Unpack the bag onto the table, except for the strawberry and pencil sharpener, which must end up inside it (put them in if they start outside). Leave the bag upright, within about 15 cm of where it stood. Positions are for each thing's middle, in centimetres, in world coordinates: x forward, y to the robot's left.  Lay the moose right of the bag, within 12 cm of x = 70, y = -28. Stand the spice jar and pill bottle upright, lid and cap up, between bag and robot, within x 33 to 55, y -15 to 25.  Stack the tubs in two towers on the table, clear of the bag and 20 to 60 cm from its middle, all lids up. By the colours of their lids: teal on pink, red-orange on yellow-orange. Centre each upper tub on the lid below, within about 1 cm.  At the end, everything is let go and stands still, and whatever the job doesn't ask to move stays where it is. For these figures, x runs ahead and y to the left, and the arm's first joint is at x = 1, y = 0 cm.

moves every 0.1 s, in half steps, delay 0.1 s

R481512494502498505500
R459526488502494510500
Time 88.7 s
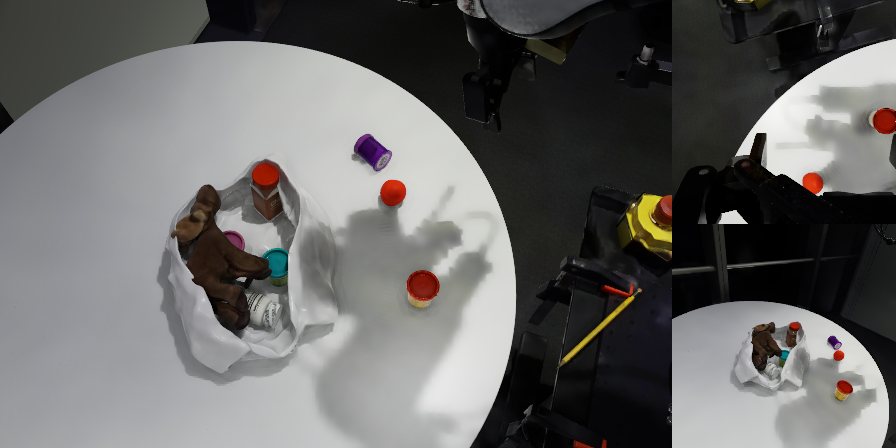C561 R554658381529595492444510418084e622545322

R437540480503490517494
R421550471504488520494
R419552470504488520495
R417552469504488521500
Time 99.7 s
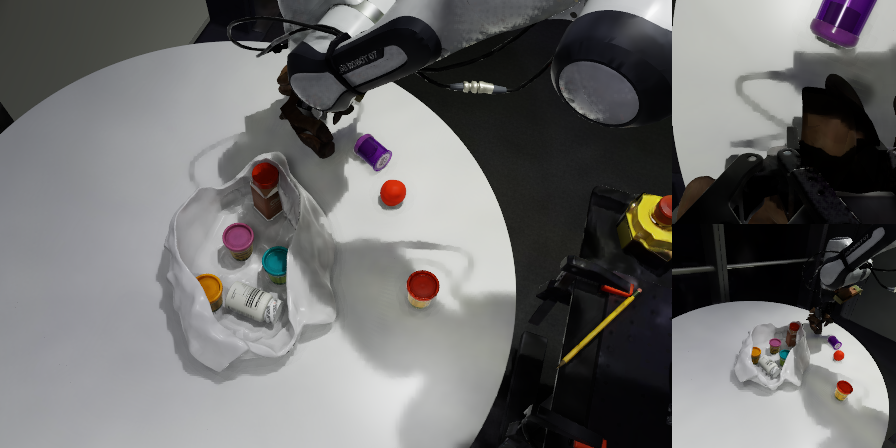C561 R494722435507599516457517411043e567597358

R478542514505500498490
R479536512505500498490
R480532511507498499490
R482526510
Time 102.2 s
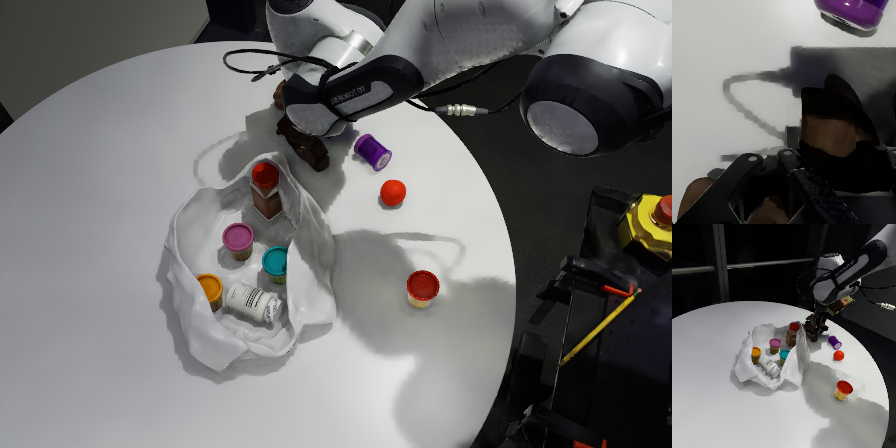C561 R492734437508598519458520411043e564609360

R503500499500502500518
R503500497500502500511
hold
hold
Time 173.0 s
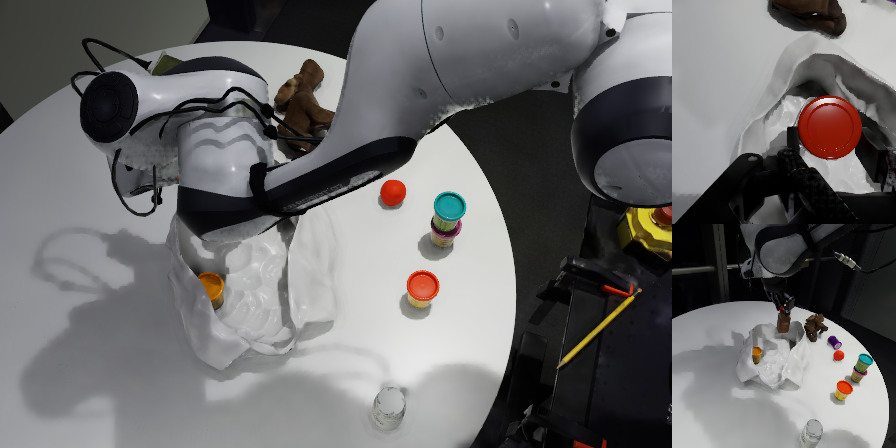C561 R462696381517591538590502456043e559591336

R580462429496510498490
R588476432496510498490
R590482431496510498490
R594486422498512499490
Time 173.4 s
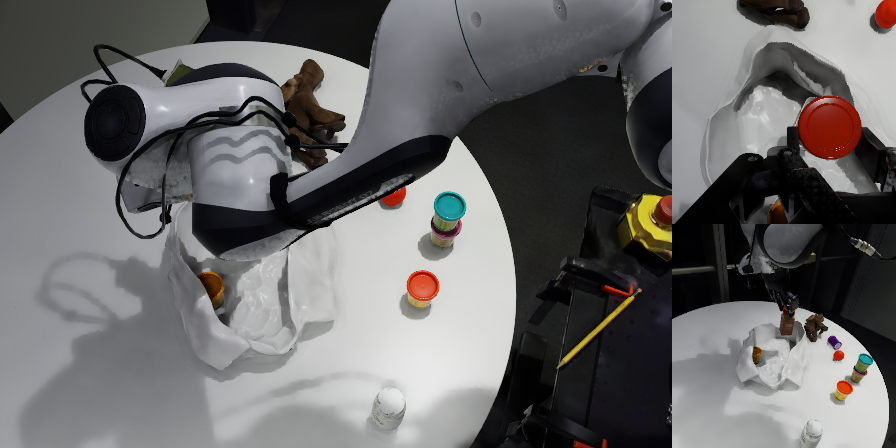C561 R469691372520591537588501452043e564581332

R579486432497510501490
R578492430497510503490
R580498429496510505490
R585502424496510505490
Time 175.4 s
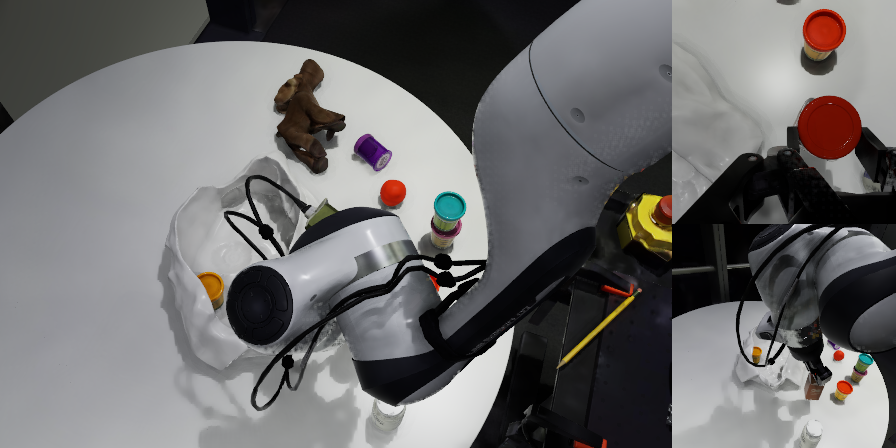C561 R509709332529590532574500433043e575566321

R514542489497504503490
R510538492
R508530497
R503524499
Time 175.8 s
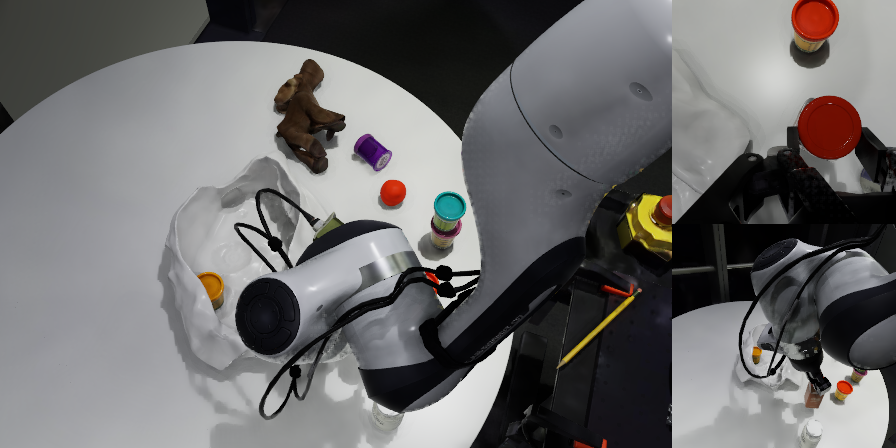C561 R511715330530591530573499432043e572569322

R500520500
R497520501
R497520501
R497516501
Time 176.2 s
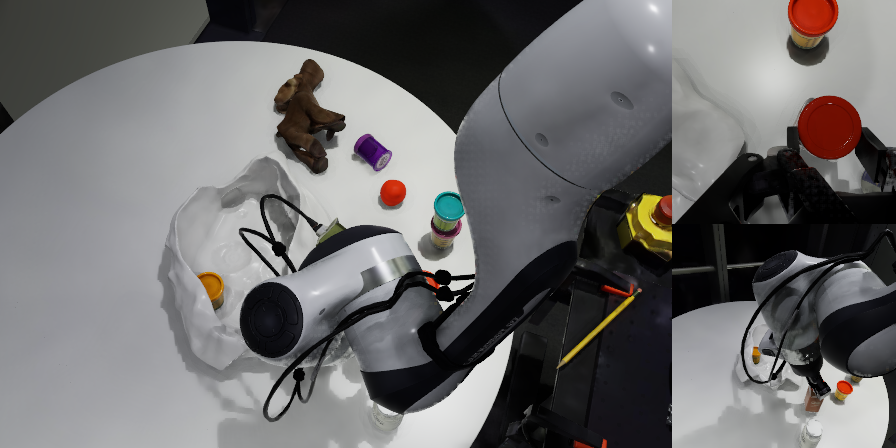C561 R512718330530591529573498431043e571570322

R496510500
R496506500
R493502501
R493500501
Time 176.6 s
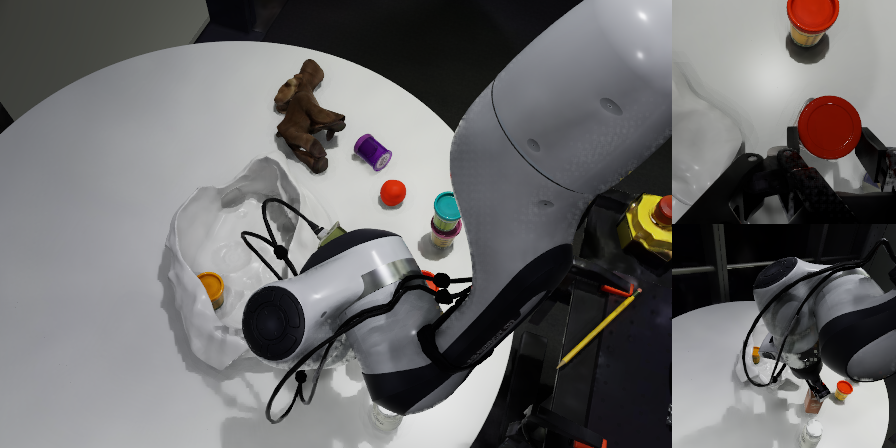C561 R512720330530591529573498431043e570571322

R495500502
hold
hold
hold
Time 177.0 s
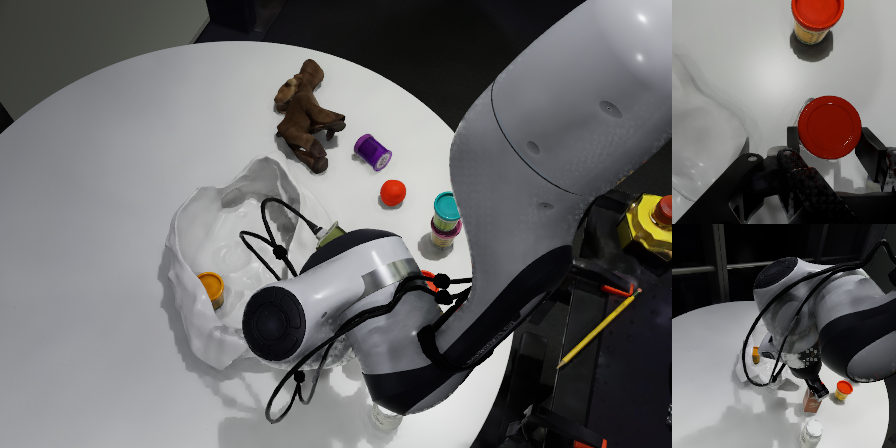C561 R511720330529591530573499432043e570571322

hold
hold
hold
R504500500499500502524
R504500500499500502524
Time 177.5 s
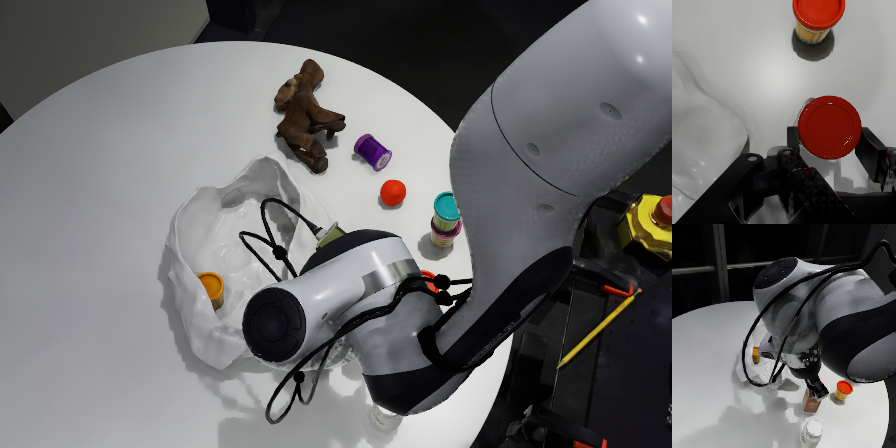C561 R511720330528591530573500432043e570571321

R504500500500500500524
R506498501500500500517
R504496500500500500507
R503496499
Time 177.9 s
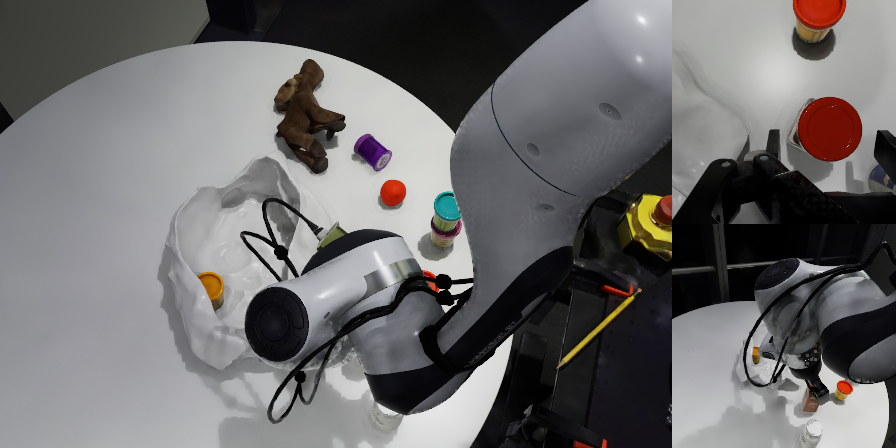C561 R511720330528591530573500432067e570571322

R503496499
hold
hold
hold
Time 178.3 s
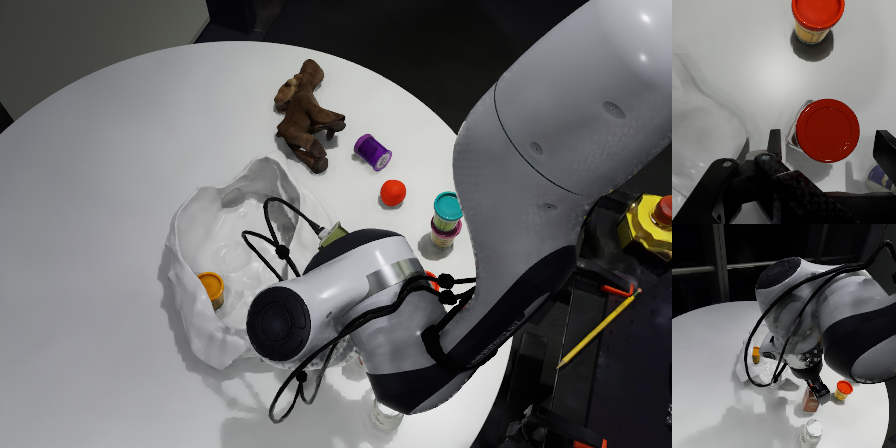C561 R512720330528591530573500432066e570571321

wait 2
R493480492
R487460485
R471440487496502505500
R461428489491506509500
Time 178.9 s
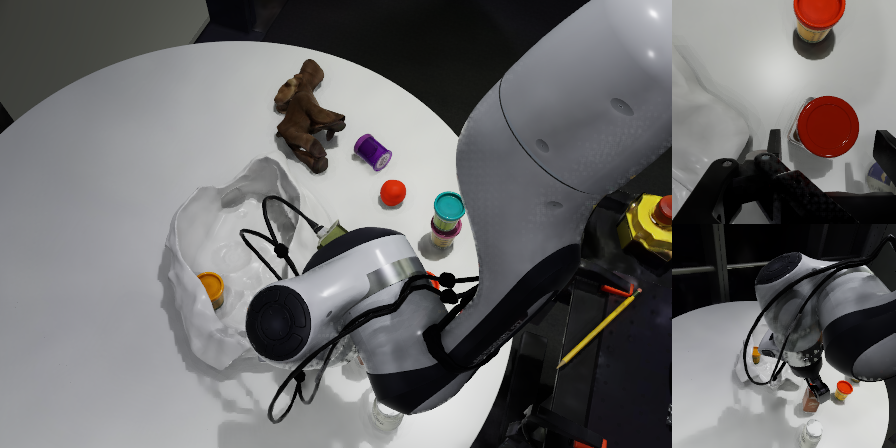C561 R510718330526592530573501432066e572569321

R446438508483510514500
R433454527476510520500
R440474532477508518500
R434490540473508521500
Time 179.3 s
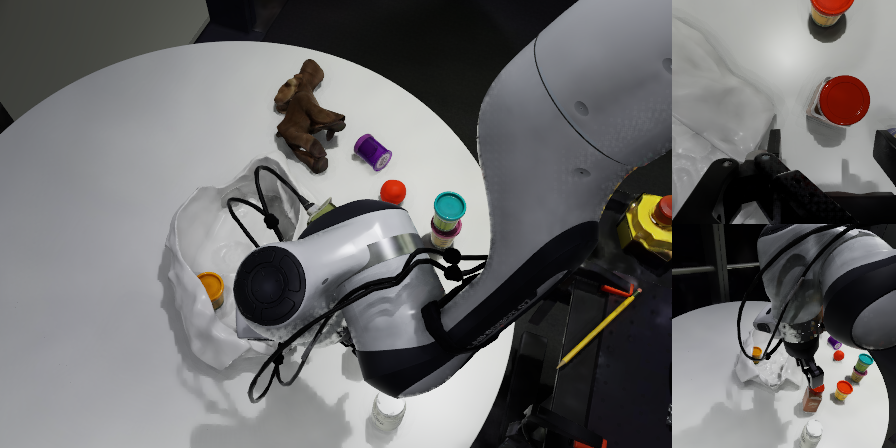C561 R502709331518595524570505429066e576565322

R425500539472510523500
R430502528474508519500
R423504534472508523505
R415510534471508524505
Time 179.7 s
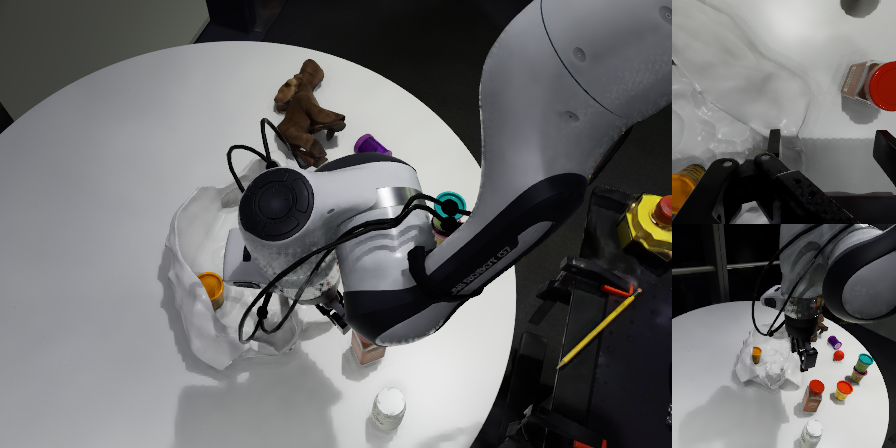C561 R494707338507599514565506424066e578565328

R421514530475506522500
R416520537474506523500
R408522538471506524500
R416522530474506523500
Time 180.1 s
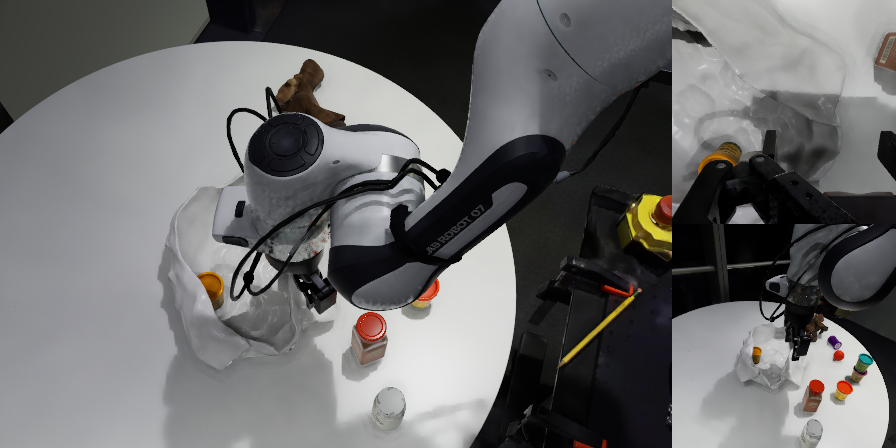C561 R485706343495600503561506421071e577567334

R411526537473506525500
R403528540471508526500
R413526533474506523500
R415528534474506523500
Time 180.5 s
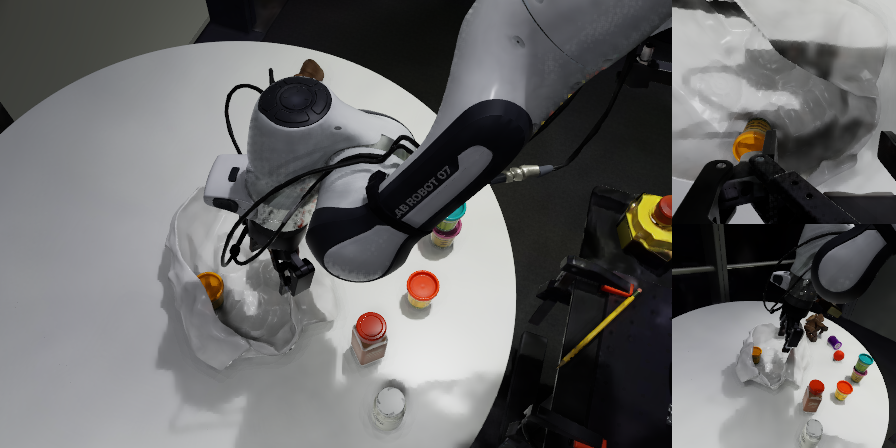C561 R475707349482598494556505417071e576571341

R419528529477506522500
R423526525478504521500
R428524523480504520500
R440522517482502516500
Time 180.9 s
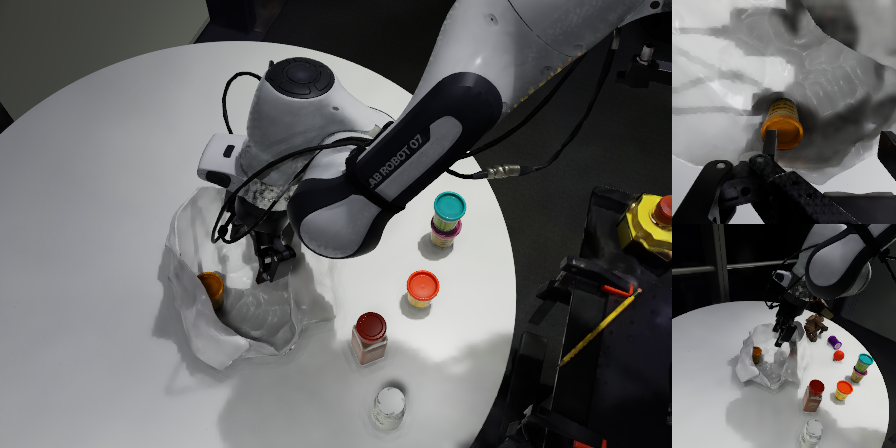C561 R467709353473595486553503415071e574577349

R448522514484502515500
R453522512486502511500
R456522509488502512500
R458520510489502510500
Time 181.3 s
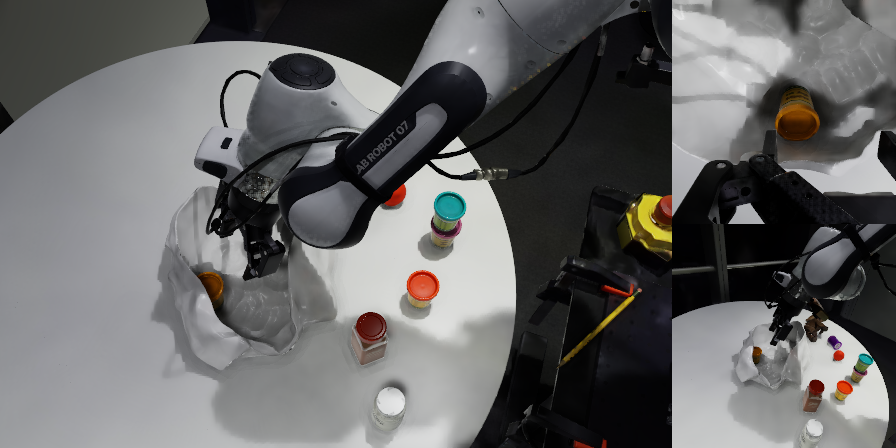C561 R462711355467593482551502414071e574582354

R460520511488502512500
R460520511489502510500
R465518510489500510500
R469516510490500507500
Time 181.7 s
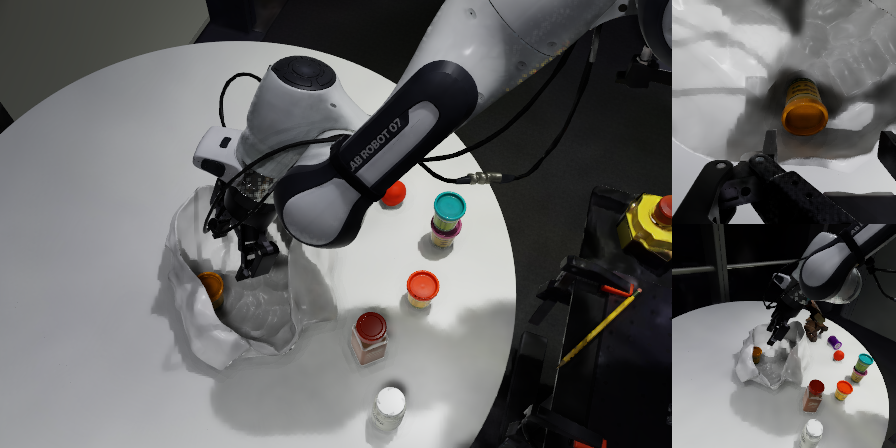C561 R459713355464591480550501413071e573585356

R474512508493500506500
R477510507493500506500
R480508506493498506500
R480508506494498504500
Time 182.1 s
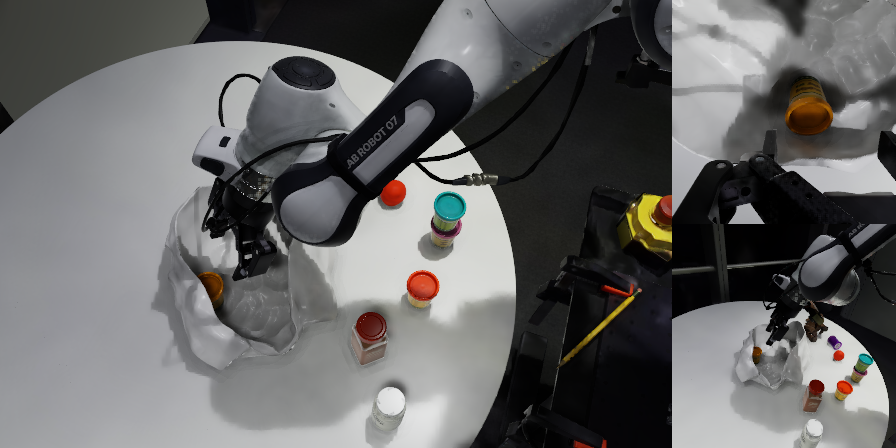C561 R458713355463590479550500413071e573587357

R483510508
R489508506
R496506500
hold
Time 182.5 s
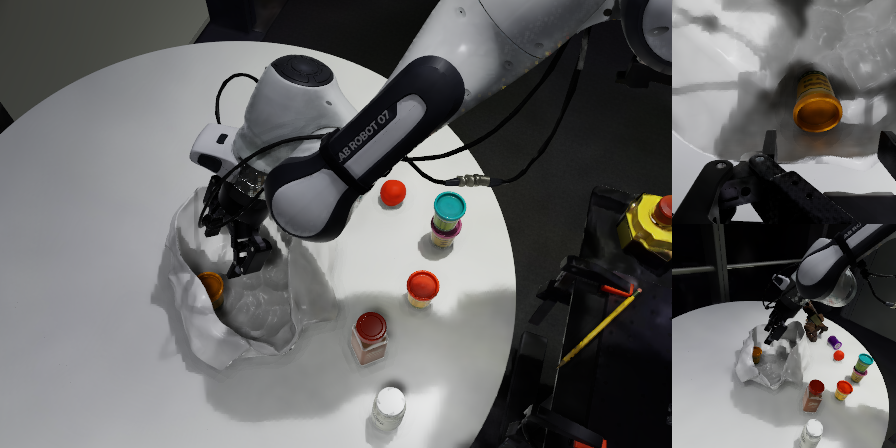C561 R456715357461589477550500413071e572589359

R503498497
R505496498
R505496498
R504496500
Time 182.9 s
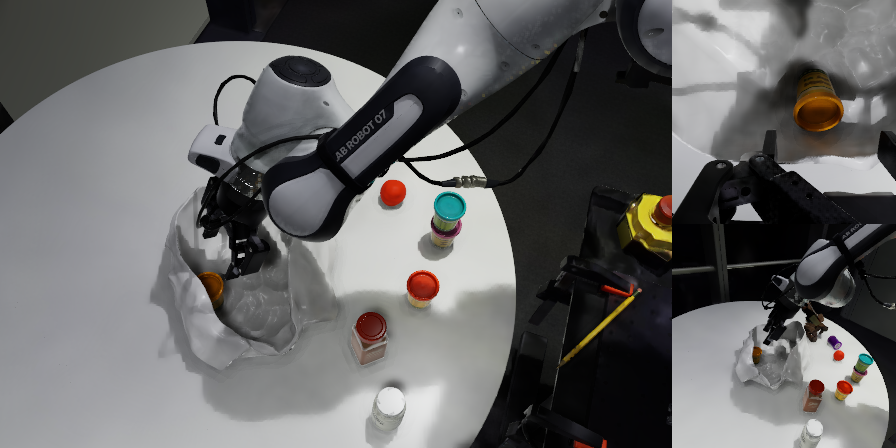C561 R455715356461589476550499413071e572590359

R506496501
R504496500
R504496502
R504496502
R504496502
R504498502
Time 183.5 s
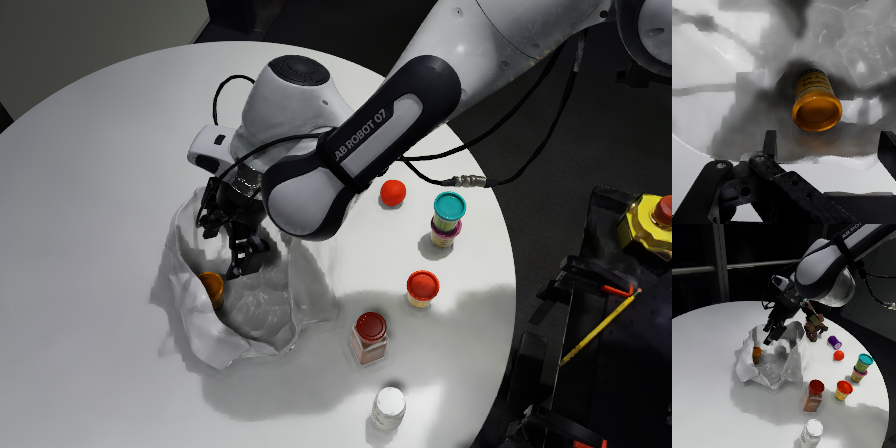C561 R455715356461589476550499414071e572590359

R504498500
R504500500
R504502500
R504502500
R504502500
R504502500
R495522498
R482542496
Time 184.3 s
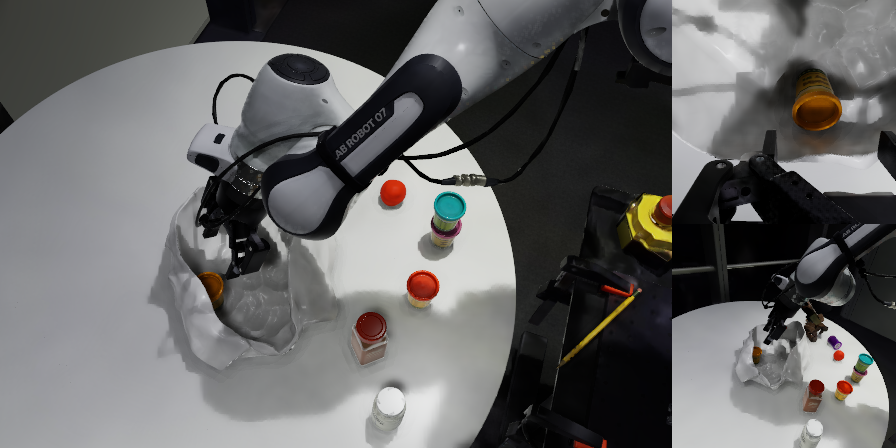C561 R456715356462589476551499414071e572590359

R470560489
R457576483
R447582481
R443584485500504504500
